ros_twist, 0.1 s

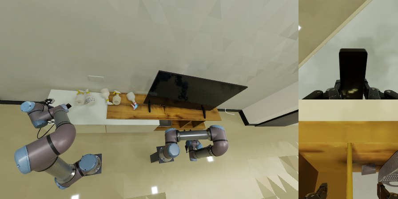R 271 -799 -171, 84 -6 -53, 7 100 0, 87. L 463 639 92, 29 -30 -91, 71 70 0, 42. Camera -119 201 1299, 49 -30 -82, -15 -95 26

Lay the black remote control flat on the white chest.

right_twist: {linear: {x: 0.000, y: 0.000, z: 0.000}, angular: {x: 0.00, y: 0.00, z: 0.00}}
right_gripper: {position: 0.087}
left_twist: {linear: {x: 0.066, y: 0.109, z: -0.105}, angular: {x: 0.00, y: 0.00, z: 0.19}}
left_gripper: {position: 0.002}
